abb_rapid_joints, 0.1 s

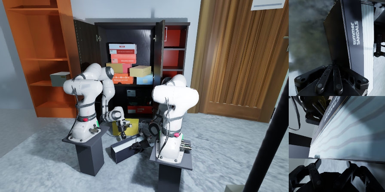R joints -3 83 23 -119 89 147 -132, 161 28 64, -30 80 -52, 49 -33 -81, 86. L joints 14 70 -17 -135 19 181 35, 238 132 71, -35 -32 -88, -67 -57 47, 1. Camera -730 -333 921, 91 26 -33, 27 -96 1
T_ROB_R: MoveAbsJ [-3.3,83.2,22.5,-118.5,88.6,147.0,-132.2], vmax, fine, tool0;
T_ROB_R: g_MoveTo 86.4;
T_ROB_L: MoveAbsJ [14.1,70.1,-16.8,-134.7,19.2,180.7,35.4], vmax, fine, tool0;
T_ROB_L: g_MoveTo 0.5;

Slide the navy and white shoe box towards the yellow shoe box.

T_ROB_R: MoveAbsJ [-4.1,80.9,21.5,-120.8,87.1,146.1,-131.6], vmax, fine, tool0;
T_ROB_R: g_MoveTo 56.1;
T_ROB_L: MoveAbsJ [14.9,67.7,-17.3,-136.0,19.2,179.3,35.3], vmax, fine, tool0;
T_ROB_L: g_MoveTo 0.1;
